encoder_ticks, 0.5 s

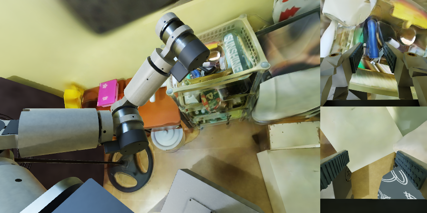R joints 118 -87 69 83 -9 -60 -154, 363 -448 -188, 22 -3 -98, -1 -100 3, 76. L joints -160 -117 122 -78 21 107 -82, 691 254 101, 30 11 -95, 73 -66 15, 36. Base. Head 34 74. Camera 375 30 636, 18 45 -87, 42 -84 -35
3386,1058,2832,2997,1942,1368,291,76,224,714,3432,1166,2286,3260,1119,36,0,0,2048,2437,2887

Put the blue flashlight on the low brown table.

3386,1058,2832,2997,1942,1368,291,76,229,770,3479,1202,2217,3202,1069,35,0,0,2048,2436,2887
